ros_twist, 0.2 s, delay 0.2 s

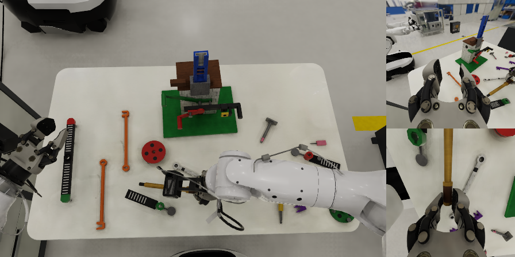R 344 31 59, 5 32 -95, 99 -17 0, 19. L 469 356 281, 80 -59 -3, -59 -80 0, 41. Camera 186 53 897, 39 -2 -92, -6 -100 0

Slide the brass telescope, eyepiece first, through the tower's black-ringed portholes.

right_twist: {linear: {x: 0.006, y: -0.023, z: 0.085}, angular: {x: 0.00, y: -0.02, z: 0.01}}
right_gripper: {position: 0.000}
left_twist: {linear: {x: 0.000, y: 0.000, z: 0.000}, angular: {x: 0.00, y: 0.00, z: 0.00}}
left_gripper: {position: 0.040}
